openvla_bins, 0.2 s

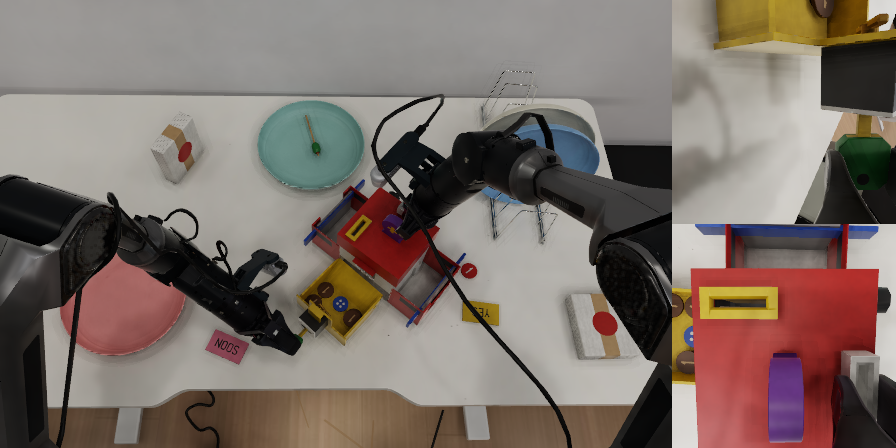R 117 -17 806, -23 28 93, 63 -69 36, 15. L -73 176 798, 66 62 42, 50 6 -87, 27. Camera 854, 2 -44 -90

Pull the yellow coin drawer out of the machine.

128 128 128 128 128 128 0 124 131 127 128 128 128 0
